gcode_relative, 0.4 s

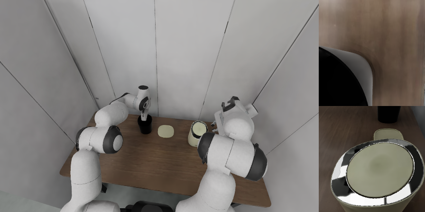R 502 -431 180, 5 64 -77, 100 -8 -1, 31. L 676 61 116, -5 1 -100, 99 -10 -5, 30. Camera -74 -61 1019, 69 1 -73, 0 -100 -1

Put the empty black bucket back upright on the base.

T1 G91 G1 X0.0 Y0.0 Z0.0 A0.0 B0.0 C0.0 S30.4
T2 G91 G1 X0.0 Y0.0 Z0.0 A0.0 B0.0 C0.0 S13.9
